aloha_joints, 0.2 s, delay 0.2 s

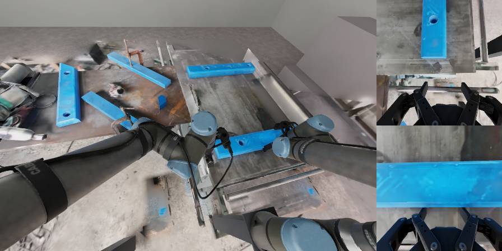R joints -104 -97 -138 -32 92 -17, 352 -594 18, 9 1 -100, 5 -100 0, 88. L joints -132 -114 -102 -44 81 44, 354 -180 95, 1 -26 -97, -100 -5 0, 88. Camera 151 8 705, 52 -18 -84, -19 -98 9
[-2.302, -1.988, -1.782, -0.769, 1.414, 0.772, 1.00, -1.819, -1.694, -2.408, -0.555, 1.602, -0.301, 1.00]

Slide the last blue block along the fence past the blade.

[-2.302, -1.988, -1.782, -0.769, 1.414, 0.772, 1.00, -1.805, -1.739, -2.349, -0.566, 1.602, -0.288, 1.00]
